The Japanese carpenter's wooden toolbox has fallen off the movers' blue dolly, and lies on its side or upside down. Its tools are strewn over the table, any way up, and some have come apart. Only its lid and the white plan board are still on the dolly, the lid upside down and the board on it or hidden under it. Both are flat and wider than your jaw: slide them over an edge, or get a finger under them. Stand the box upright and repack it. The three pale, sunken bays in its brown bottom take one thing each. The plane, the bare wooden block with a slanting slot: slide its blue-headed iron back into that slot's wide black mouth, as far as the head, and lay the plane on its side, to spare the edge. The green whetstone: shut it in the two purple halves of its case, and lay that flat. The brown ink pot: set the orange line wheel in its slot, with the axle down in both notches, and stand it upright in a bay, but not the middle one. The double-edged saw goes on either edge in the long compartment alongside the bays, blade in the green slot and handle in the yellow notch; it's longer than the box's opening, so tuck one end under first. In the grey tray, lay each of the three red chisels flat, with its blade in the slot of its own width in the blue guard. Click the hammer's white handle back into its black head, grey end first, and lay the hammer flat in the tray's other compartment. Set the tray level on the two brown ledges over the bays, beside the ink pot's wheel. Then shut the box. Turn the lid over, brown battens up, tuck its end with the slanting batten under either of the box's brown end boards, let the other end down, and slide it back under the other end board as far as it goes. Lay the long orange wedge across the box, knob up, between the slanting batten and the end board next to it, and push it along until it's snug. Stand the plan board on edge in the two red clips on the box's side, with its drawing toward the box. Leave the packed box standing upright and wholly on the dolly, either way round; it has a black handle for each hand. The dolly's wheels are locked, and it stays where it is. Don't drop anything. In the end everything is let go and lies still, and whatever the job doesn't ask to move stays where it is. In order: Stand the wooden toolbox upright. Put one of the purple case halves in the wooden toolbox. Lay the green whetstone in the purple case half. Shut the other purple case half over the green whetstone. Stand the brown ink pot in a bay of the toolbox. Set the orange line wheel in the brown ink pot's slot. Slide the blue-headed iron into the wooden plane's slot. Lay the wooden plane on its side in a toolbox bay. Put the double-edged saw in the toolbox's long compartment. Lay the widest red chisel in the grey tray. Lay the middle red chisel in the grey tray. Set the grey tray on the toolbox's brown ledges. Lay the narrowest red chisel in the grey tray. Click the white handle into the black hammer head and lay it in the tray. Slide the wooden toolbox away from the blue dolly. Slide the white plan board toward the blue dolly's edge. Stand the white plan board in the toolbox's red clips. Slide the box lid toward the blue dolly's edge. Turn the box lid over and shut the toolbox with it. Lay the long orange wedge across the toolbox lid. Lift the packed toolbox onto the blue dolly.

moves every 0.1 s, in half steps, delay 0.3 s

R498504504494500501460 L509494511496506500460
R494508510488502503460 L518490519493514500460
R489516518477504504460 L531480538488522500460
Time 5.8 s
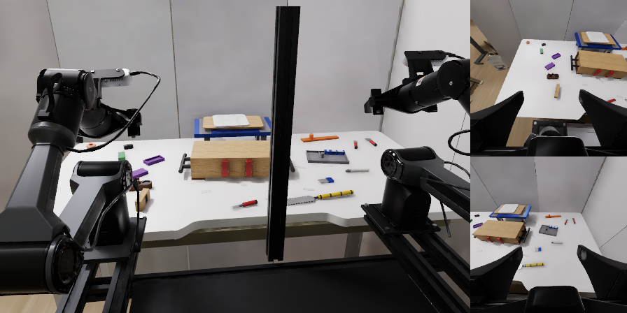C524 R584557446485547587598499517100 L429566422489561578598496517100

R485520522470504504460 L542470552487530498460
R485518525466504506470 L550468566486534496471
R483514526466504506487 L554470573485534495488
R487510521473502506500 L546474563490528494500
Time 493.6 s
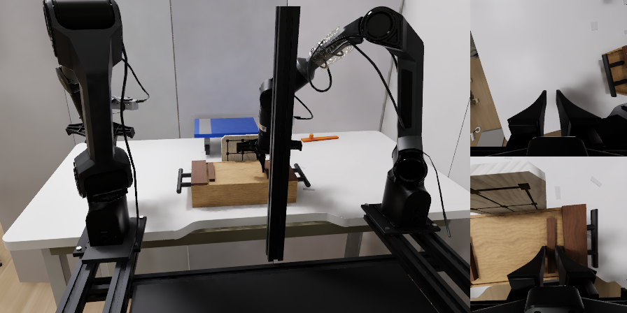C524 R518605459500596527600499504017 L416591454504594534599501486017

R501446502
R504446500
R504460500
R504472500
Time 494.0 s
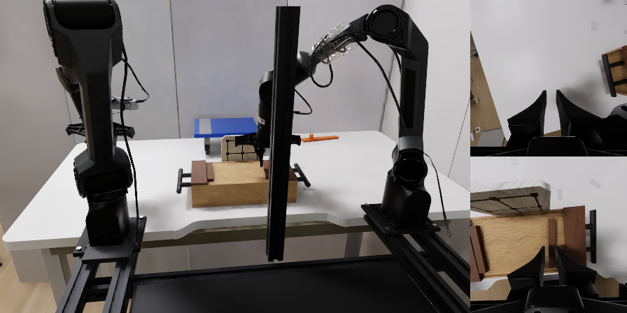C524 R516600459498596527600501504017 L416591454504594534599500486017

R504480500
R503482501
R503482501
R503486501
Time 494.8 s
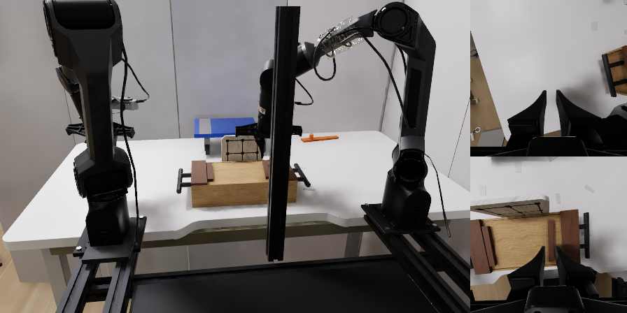C524 R517594459498596527600502504017 L416591454504594534599500486017

hold
R501514502500500500506
R504528502500500500506
R504538502
R505548501
R504548502
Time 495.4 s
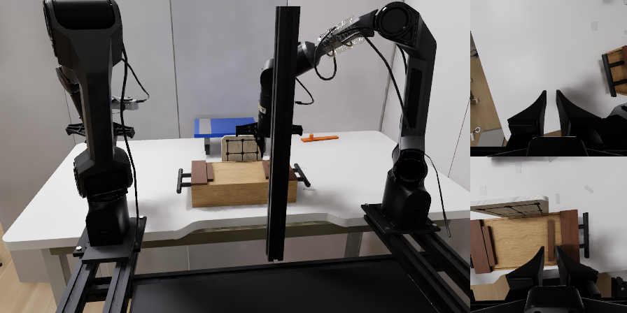C524 R517594459497596527600502504021 L416591454504594534599500486017

R505546504
R505540504
R506536503
R506530503
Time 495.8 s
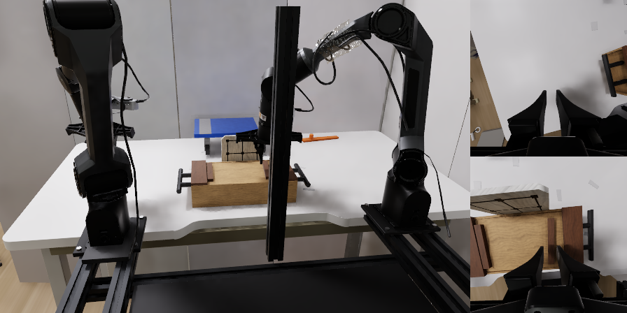C524 R517599459497596526600502504023 L416591454504594534599500486017

R506524503
R503520501
R499516498
R495514499
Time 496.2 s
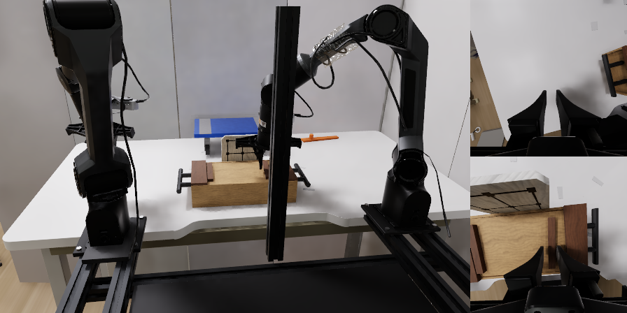C524 R517602459497596527600502504023 L416591454504594534599500486017

R493512500
R488510500
R484508500
R487508501
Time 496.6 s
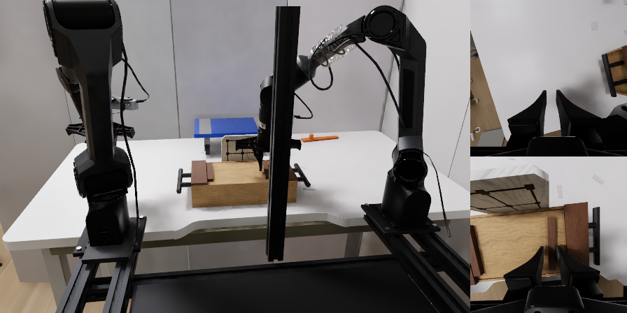C524 R516603459497596526600502503023 L416591454504594534599500486017

R488508500
R491508501
R491508501
R491508501
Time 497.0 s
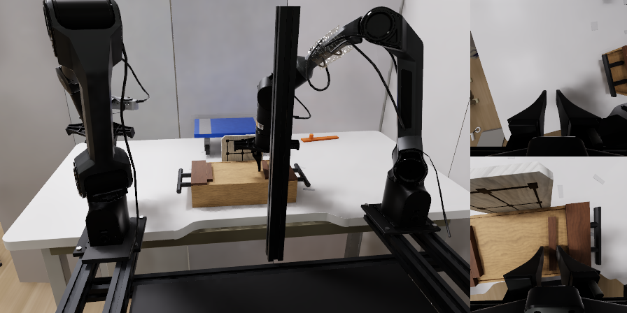C524 R516604459499596526600500503023 L416591454504594534599500486017

R491508501
R491506501
R491502501
R491500501
R493500500
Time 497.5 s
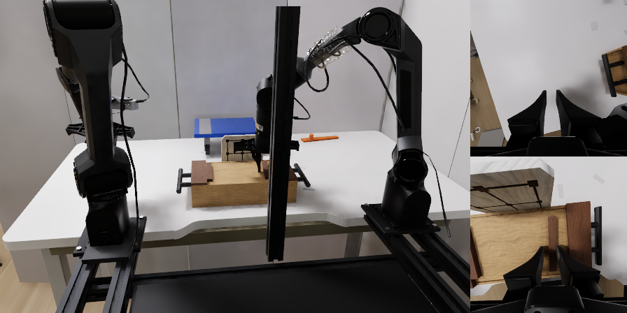C524 R516604459500596527600500503023 L416591454504594534599500486017

R493500500
R493500500
R493500500
R493500500
R501498502
R509498504
R514494504
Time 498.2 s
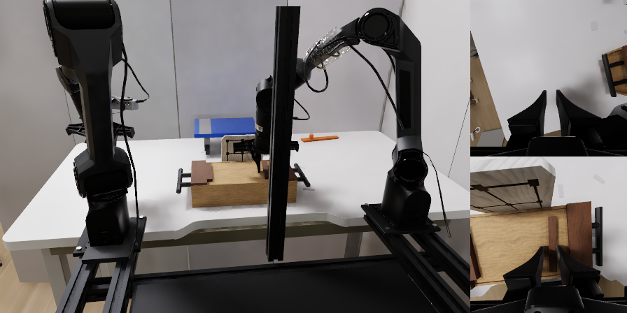C524 R516605459500596527600500503023 L416591454504594534599500486017

R520490502
R519476501
R516464500
R518442499
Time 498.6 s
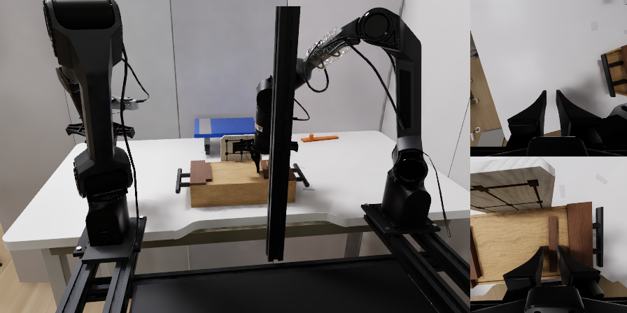C524 R515605459498596527600501504023 L416591454504594534599500486017

R519424501
R522442499499502494500
R535472496496504489500
R535494493496504489500
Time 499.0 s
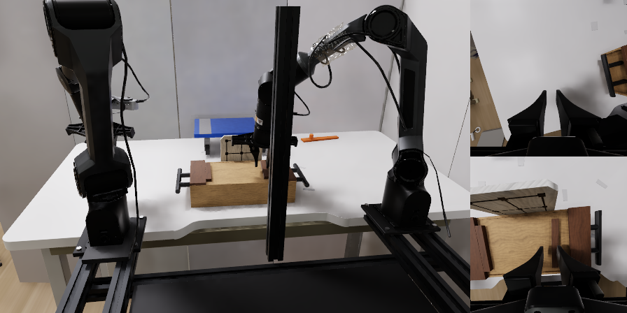C524 R513599459493596528600505505023 L416591454504594534599500486017

R534498494496504489500
R532498495496504489500
R532498495496504489500
R527498498497502490500
